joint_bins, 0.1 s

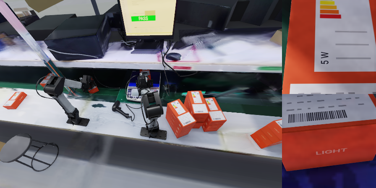R joints 23 81 41 15 14 5, 400 -204 149, 90 13 -42, 15 -99 2, 98. L joints -3 95 40 5 -29 -36, 379 395 33, 58 46 -67, 67 -74 8, 98. Camera -341 -395 905, 60 20 -77, 20 -98 -10

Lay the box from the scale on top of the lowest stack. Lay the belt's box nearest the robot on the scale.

127 128 128 129 127 128 255 128 128 128 128 128 128 255
